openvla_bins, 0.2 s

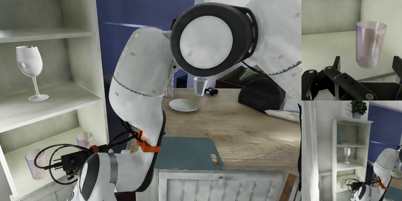R -250 210 763, -43 -22 88, 90 -17 40, 85. Camera 496, 0 -92 -40

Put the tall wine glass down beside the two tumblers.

127 110 103 126 121 124 128
